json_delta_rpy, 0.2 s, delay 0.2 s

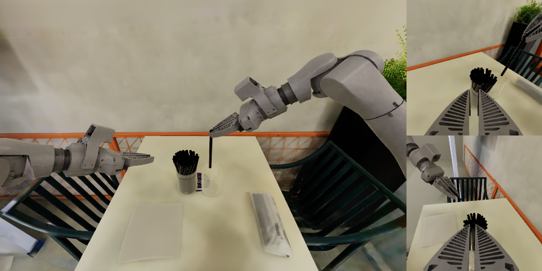R 526 -11 351, 23 74 -64, 97 -22 10, 8. L 494 223 261, 62 -57 -53, -61 -78 12, 17. Base. Camera 46 23 660, 83 0 -56, 1 -100 0

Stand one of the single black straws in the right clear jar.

{"right": {"position": {"x": 10.3, "y": -0.9, "z": -43.9}, "rotation": {"roll": 0.0, "pitch": -1.0, "yaw": -0.3}, "grip": 0.05}}
